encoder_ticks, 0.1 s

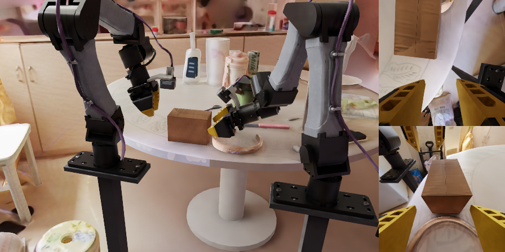R joints 28 104 37 20 -57 -39, 240 28 60, -8 92 -40, 100 6 -5, 93. L joints 0 71 48 -66 21 79, 186 205 109, 2 -35 -94, -98 -18 5, 50. Camera -597 -137 430, 88 26 -41, 28 -96 0
2371,3234,2473,2278,1398,1605,93,2052,2851,2594,1293,2282,2948,50

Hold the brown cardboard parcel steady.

2390,3261,2488,2358,1414,1642,93,2025,2869,2548,1397,2266,2897,49
